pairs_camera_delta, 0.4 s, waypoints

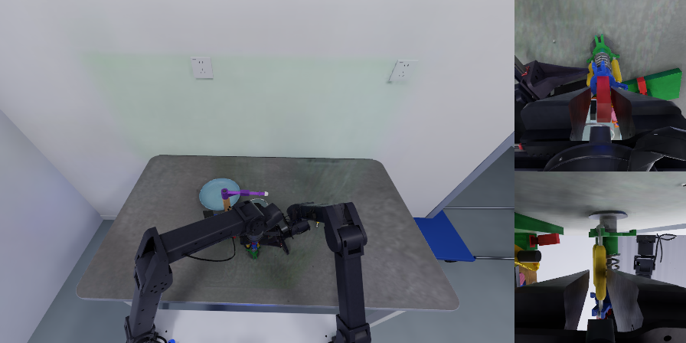R 15 274 828, -92 38 -4, 30 67 -68, 17. L -11 247 772, -1 47 89, -100 1 -2, 21. Camera 849, 0 -70 -71

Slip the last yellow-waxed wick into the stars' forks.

R: position x=+48 y=-25 z=+14 rotation rx=-6.7 ry=+10.9 rz=+2.1 grip=+1 | L: position x=+0 y=+0 z=+0 rotation rx=-0.1 ry=-0.1 rz=+0.0 grip=+1
